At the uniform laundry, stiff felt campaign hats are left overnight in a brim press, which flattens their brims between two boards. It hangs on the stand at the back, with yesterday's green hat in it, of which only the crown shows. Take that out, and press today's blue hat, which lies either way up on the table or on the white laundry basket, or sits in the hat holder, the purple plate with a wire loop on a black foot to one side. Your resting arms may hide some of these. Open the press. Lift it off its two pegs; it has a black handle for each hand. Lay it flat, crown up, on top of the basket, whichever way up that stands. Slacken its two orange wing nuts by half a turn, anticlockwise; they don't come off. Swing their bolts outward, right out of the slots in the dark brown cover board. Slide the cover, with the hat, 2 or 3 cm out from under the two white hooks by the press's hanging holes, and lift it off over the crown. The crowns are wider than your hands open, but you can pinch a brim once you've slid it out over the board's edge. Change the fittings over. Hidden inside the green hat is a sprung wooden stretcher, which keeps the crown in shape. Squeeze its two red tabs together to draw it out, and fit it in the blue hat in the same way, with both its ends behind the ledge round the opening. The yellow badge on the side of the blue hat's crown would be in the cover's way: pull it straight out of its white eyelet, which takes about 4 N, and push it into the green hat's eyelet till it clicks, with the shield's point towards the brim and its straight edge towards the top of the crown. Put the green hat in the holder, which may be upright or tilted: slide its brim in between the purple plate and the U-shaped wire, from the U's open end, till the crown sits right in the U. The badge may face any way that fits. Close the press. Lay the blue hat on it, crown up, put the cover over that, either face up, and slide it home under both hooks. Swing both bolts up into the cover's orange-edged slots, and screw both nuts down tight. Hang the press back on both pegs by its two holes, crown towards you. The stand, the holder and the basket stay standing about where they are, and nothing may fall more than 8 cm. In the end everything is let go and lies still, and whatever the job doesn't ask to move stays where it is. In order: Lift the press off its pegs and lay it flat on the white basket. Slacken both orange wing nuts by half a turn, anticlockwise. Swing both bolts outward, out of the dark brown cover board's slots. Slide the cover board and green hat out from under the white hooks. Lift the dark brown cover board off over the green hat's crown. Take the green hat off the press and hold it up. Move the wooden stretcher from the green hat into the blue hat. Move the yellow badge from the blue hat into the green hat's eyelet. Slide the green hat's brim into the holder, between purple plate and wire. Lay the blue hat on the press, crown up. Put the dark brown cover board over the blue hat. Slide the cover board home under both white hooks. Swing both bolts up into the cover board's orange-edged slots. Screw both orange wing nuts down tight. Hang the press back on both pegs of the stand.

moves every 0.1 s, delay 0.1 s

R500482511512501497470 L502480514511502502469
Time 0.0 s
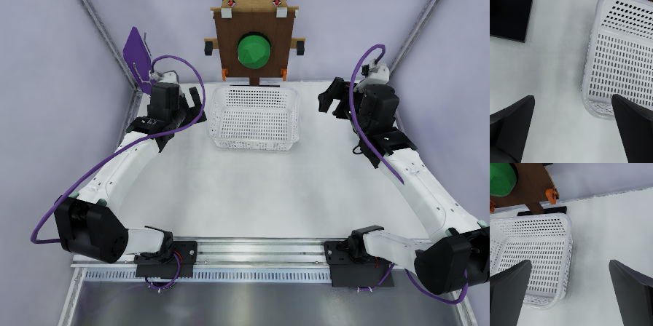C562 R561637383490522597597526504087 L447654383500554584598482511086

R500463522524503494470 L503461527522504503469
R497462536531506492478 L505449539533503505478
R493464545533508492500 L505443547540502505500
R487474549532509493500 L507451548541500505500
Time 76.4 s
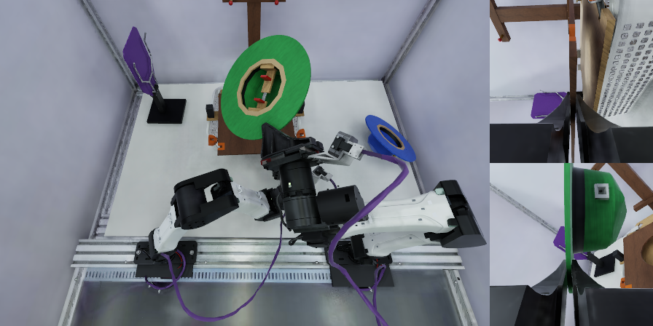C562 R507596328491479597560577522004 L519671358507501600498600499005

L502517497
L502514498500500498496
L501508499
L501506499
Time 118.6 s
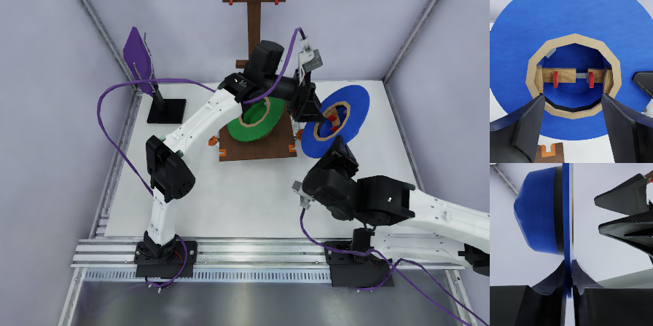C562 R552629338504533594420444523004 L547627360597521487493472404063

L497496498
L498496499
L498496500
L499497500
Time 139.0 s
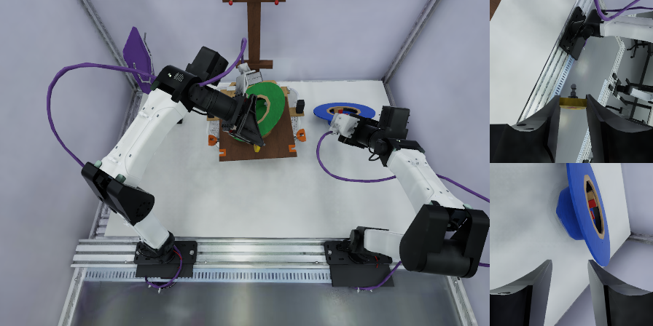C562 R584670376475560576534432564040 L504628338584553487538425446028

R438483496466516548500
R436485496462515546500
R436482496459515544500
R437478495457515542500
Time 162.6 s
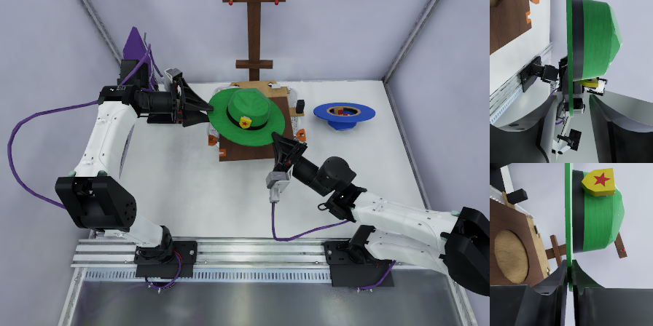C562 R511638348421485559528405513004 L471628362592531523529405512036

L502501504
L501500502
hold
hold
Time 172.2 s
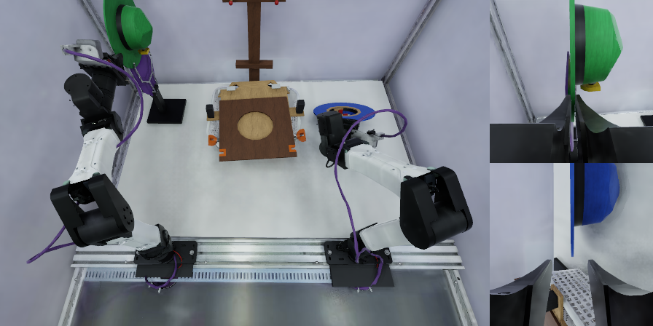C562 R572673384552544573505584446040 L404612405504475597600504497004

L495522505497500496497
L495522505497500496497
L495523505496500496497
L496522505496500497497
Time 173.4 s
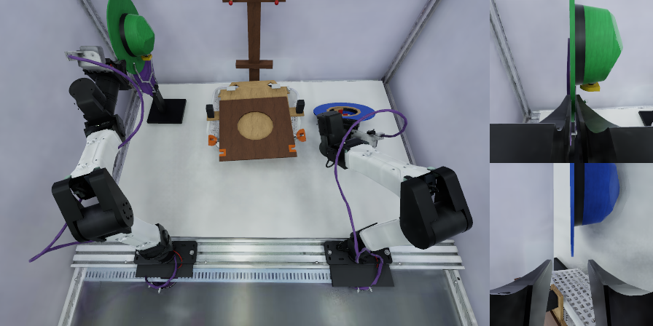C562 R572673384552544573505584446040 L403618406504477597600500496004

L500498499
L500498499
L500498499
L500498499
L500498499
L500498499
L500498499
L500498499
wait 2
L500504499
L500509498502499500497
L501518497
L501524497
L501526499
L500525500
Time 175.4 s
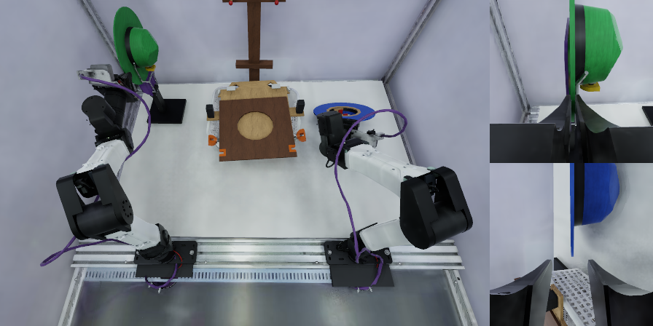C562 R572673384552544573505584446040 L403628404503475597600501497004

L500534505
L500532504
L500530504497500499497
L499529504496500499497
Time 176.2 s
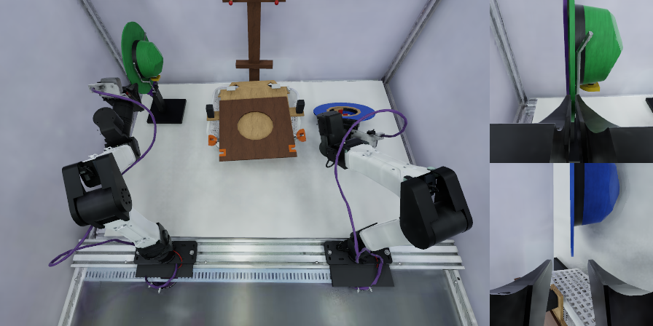C562 R572673384552544573505584446040 L403640405503475597600500497004

L500516503497500500497
L500515503497500500497
L500515503497500500497
L500515503497500500497
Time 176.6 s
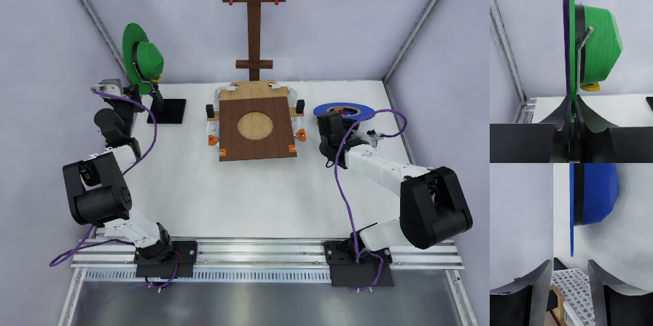C562 R572673384552544573505584446040 L403641405503475597600500497004

L500514503497500500497
L500511502
L500507501
L499506501
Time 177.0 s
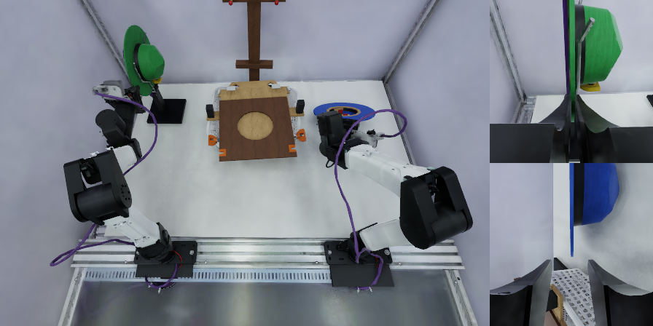C562 R572673384552544573505584446040 L403643405503476597600500497004

L499506501
L499506501
L500506501
L500506501
L499506501
L499506501
L499505501
L500505501
L499505501
L499505501
L499505501
L499505501
L500505501
L499505501
L500505501
L499500501496500499497
L499496501495500498497
L499488501495500499497
L501480500496500499497
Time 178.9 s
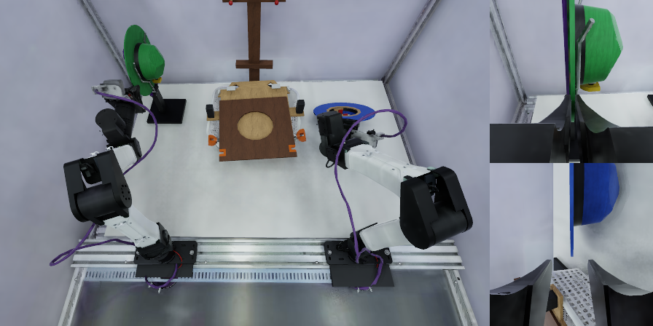C562 R572673384552544573505584446040 L403643406503477597600500497004

L501474499
L501470498
L501464498
L502459497
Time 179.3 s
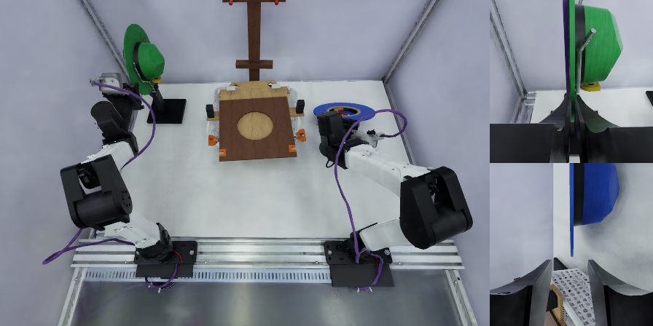C562 R572673384552544573505584446040 L403641406503483599600500497004

L502453497504500500497
L502447497506500500497
L502442497508500500497
L501437496510500500497
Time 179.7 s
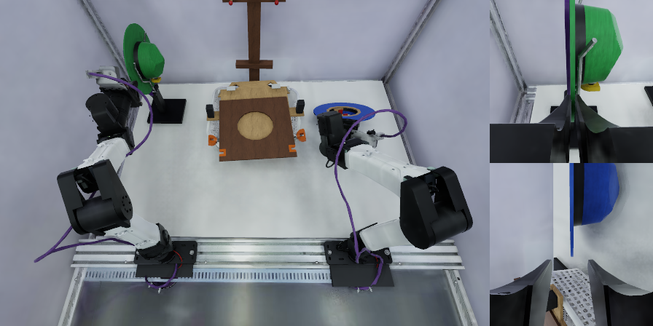C562 R572673384552544573505584446040 L403638407503490599600499497004

L502431495512500501497
L502425495514500501497
L503419494516500502497
L503413493519500502497
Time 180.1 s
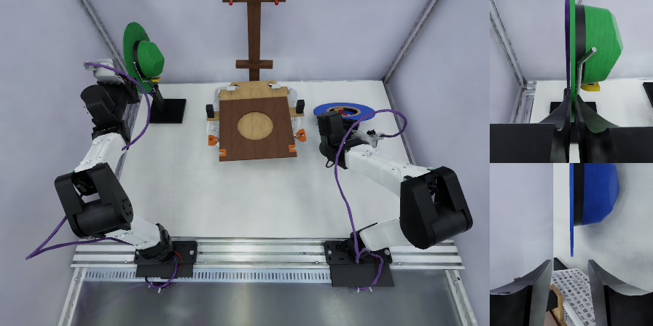C562 R572673384552544573505584446040 L403636407503496600600499497004

L503416493521500502497
L503418492522500502497
L503420492523500503497
L503421492524500503497
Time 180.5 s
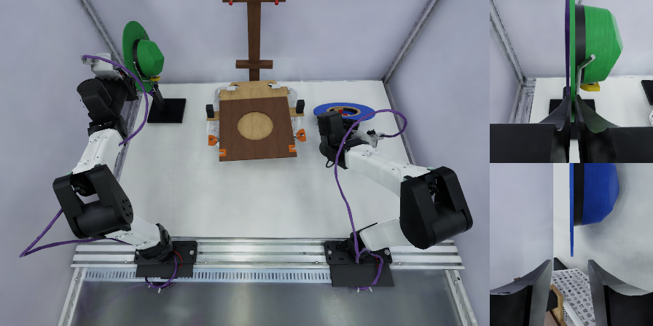C562 R572673384552544573505584446040 L403635407503500600600498497004

L503421492524500503497
L503421492524500503497
L503422492524500503497
L502430493523500503497
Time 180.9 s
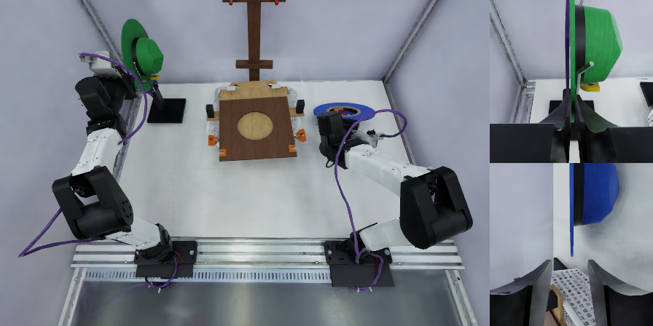C562 R572673384552544573505584446040 L403630407503497600600498497004

L502450494518500503497
L502479498510501502497
L501503503503501501497
L500514505
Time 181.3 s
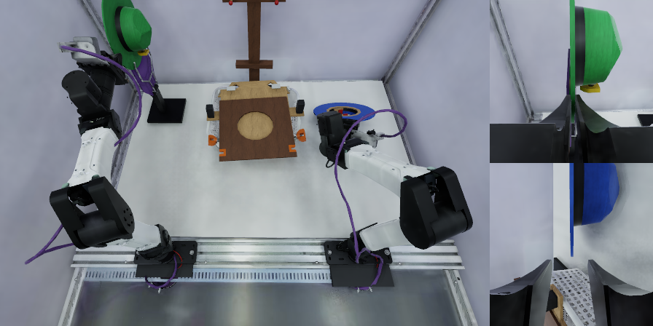C562 R572673384552544573505584446040 L404611404502477597600501498004

L500517505497501500497
L500520505495501500497
L500520504495501500497
L501517503495501500497
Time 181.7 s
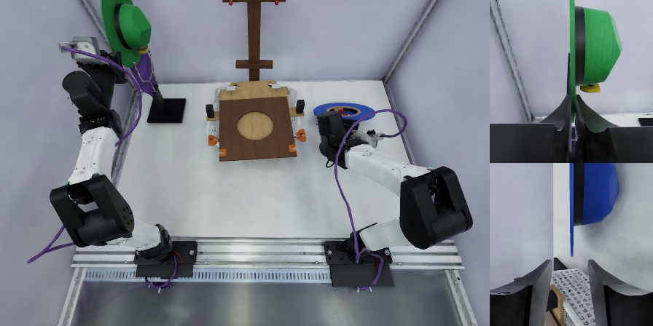C562 R572673384552544573505584446040 L404611405502476597600501498004

L501511502497501501497
L501504500
hold
hold
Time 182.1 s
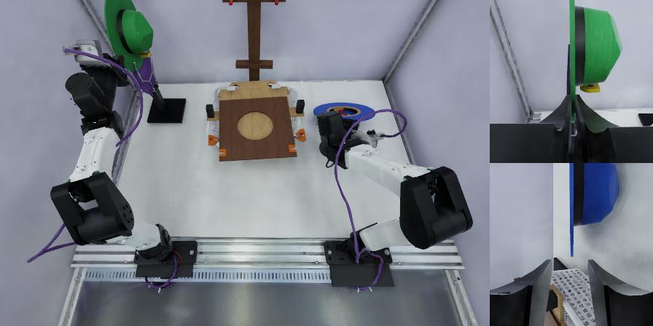C562 R572673384552544573505584446040 L403614406502478598600500498004

L501507499500500501497
L500512499502500501497
L500520499
L500519499504500501497
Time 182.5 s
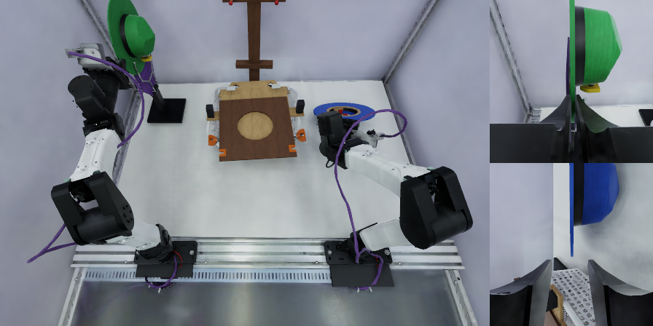C562 R572673384552544573505584446040 L404619406503480598600500497004

L500517500505500502497
L500515501506500502497
L500513502506500502497
L500513502506500502497
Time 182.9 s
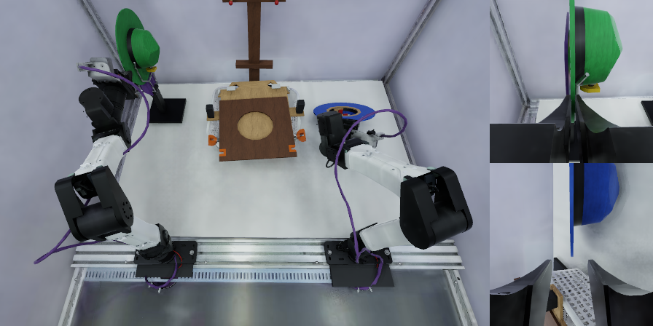C562 R572673384552544573505584446040 L403629406502482598600500497004

L500514502506500502497
L500515501506500502497
L500513501506500501497
L500511500505500501497
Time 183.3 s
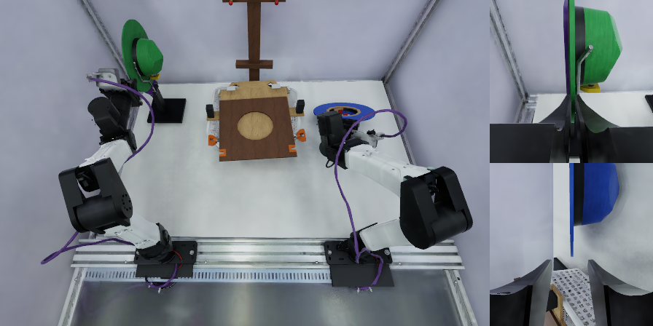C562 R572673384552544573505584446040 L403638406503482598600500497004

L500506500505500501497
L500504500505500501497
L500508500503500501497
L500512500501500500497
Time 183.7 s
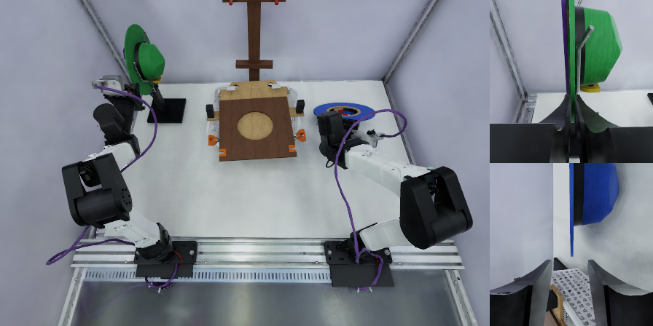C562 R572673384552544573505584446040 L403641406503479598600501497004

L499511500
L499510501
L499509501
L499509501
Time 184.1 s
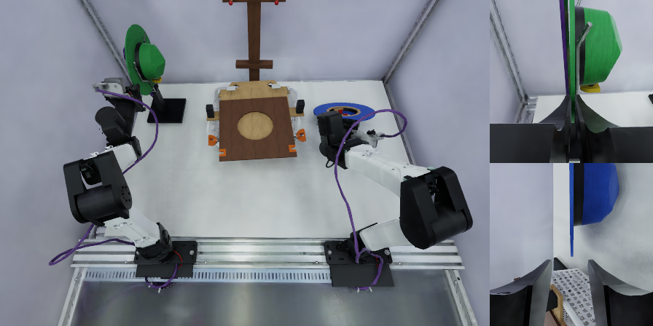C562 R572673384552544573505584446040 L404642406503477597600502497004

L499509501
L499509501
L499509501
L499509501
L499508501497500499497
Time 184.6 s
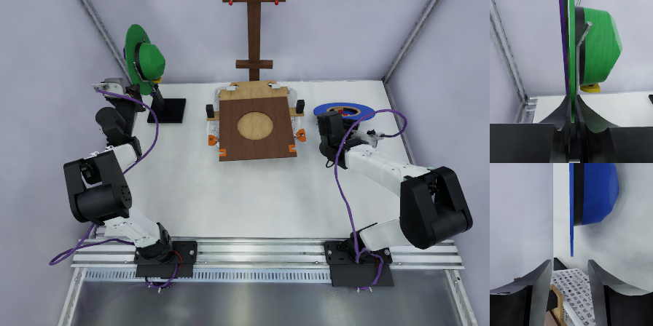C562 R572673384552544573505584446040 L404642406503476597600502497004

L499508501497500499497
L500508501497500499497
L499508501497500499497
L499508501497500499497
L499508501497500499497
L499508501497500499497
L499507501497500499497
L499507501497500499497
L499507501
L499507501
L499507501
L499506501
L499505500
L499505500
L500505501
L500505501
L500504501498500499529
L500505501498500499529
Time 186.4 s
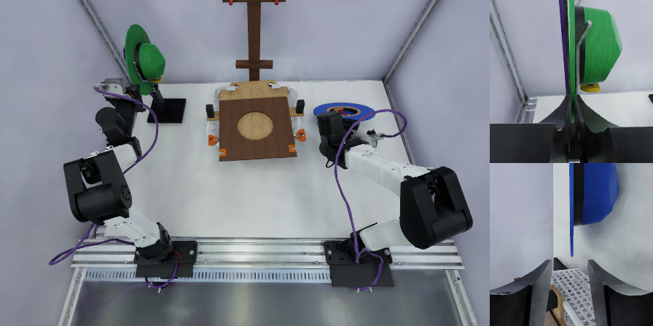C562 R572673384552544573505584446040 L403643406504478597600502497005

L501498500501500500524
L502471497511500503500
L502456497516500505500
L502455497516500505500
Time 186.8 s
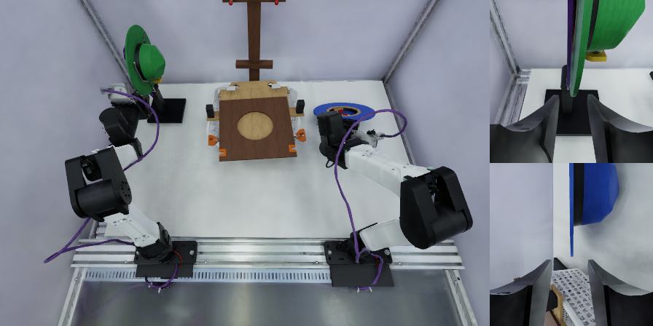C562 R572673384552544573505584446040 L403655407503493600600496497032

L502456497516500505500
L503459497515500505500
L503466498513501504500
L501479487510500504500
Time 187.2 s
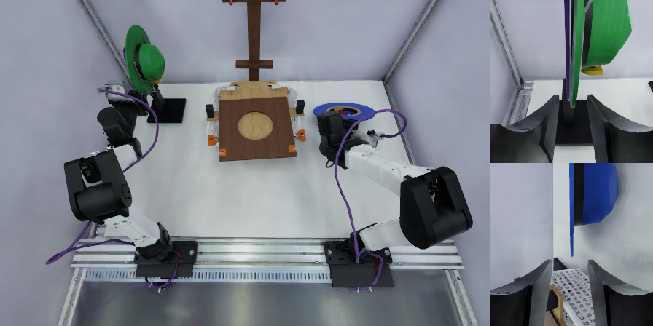C562 R572673384552544573505584446040 L403648406503485599600499497032

L499490475507499503500
L504500461505496507500
L507503454505492511500
L531501472506490519500
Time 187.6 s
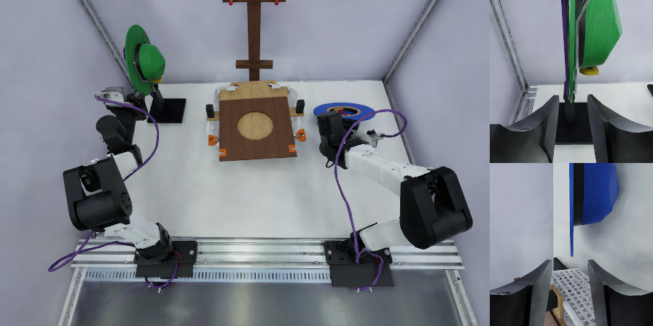C562 R572673384552544573505584446040 L404647398502480598600502499032

L551499491506487525500
L573500508504490528500
L576506509501491528500
L569509506499490526500
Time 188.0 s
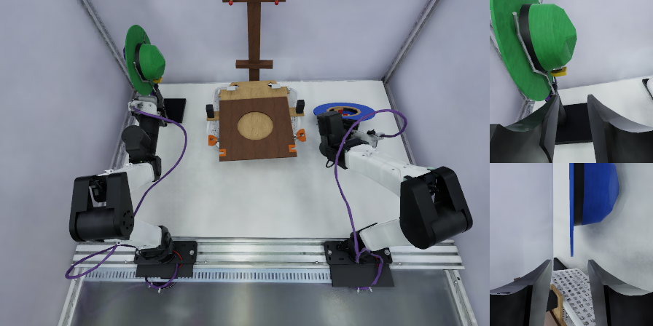C562 R572673384552544573505584446040 L425645394505474596597522501032

L567512505498490525500
L568509500498491523500
L569502497500492521500
L567500487501492519500
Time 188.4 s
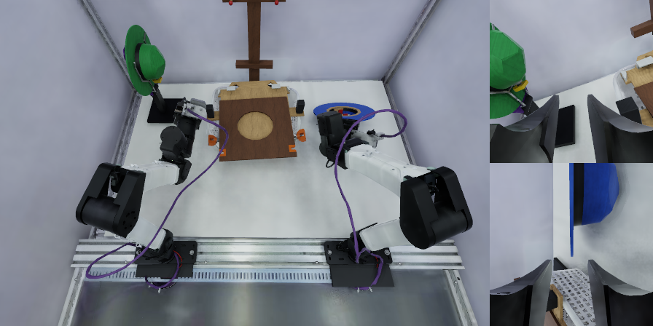C562 R572673384552544573505584446040 L452648393511477597590544500032

L566502480500492518500
L563506470499492517500
L561507463498491517500
L555510455498490517500
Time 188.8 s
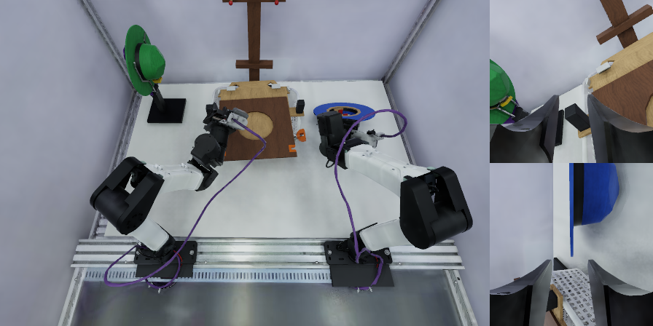C562 R572673384552544573505584446040 L477649385515479597581558500032

L551512450497490518500
L544519444496489521500
L539523440495488525500
L537530439494487532500
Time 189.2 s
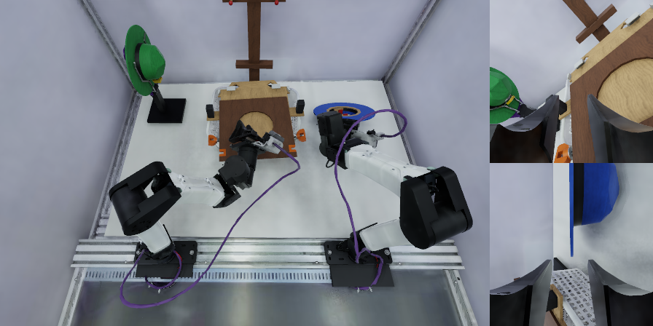C562 R572673384552544573505584446040 L496652367516484597570571500032

L536536439494487538500
L534544452495487544500
L533550464496488549500
L526548481497490546500
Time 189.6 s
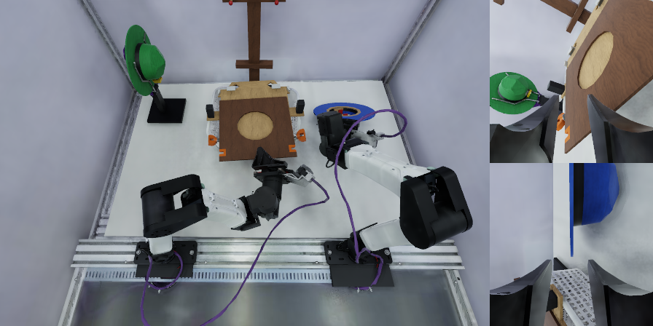C562 R572673384552544573505584446040 L510661348514493599542591500032

L522544490498492542500
L516534496498494531500
L514528497499496523500
L511520496499498515500
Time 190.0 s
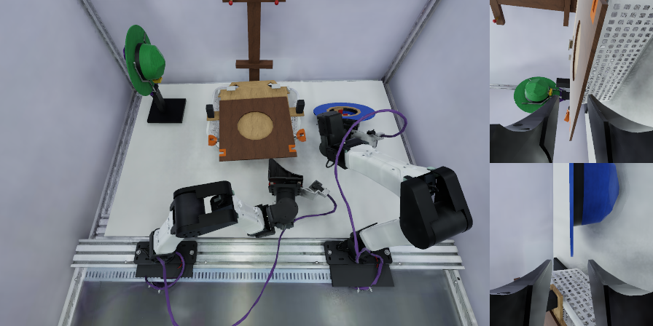C562 R572673384552544573505584446040 L516672345508499600510600500032

L508514496499499511500
L505511497499500508500
L505509497499500506500
L505509497500500505500
